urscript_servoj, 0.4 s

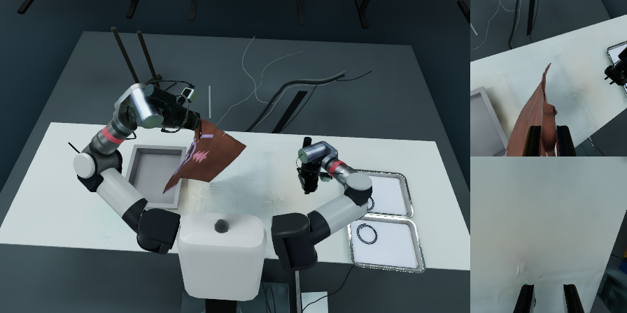R joints -74 -79 70 -89 -95 85 20, 301 -362 166, -34 -6 -94, -93 -16 34, 25. L joints -107 81 -33 -104 106 91 50, 390 138 558, 37 -43 -82, -42 -87 26, 12. Camera -166 -33 1343, 47 2 -88, 5 -100 1
servoj([-1.2927, -1.3721, 1.2172, -1.5538, -1.6539, 1.4761, 0.3422]) # right
rq_move(117) # right
servoj([-1.8661, 1.4070, -0.5819, -1.8103, 1.8559, 1.5875, 0.8758]) # left
rq_move(189) # left

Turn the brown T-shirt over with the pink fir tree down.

rq_move(114) # right
servoj([-1.8519, 1.4412, -0.5809, -1.7929, 1.8801, 1.5941, 0.9230]) # left
rq_move(255) # left
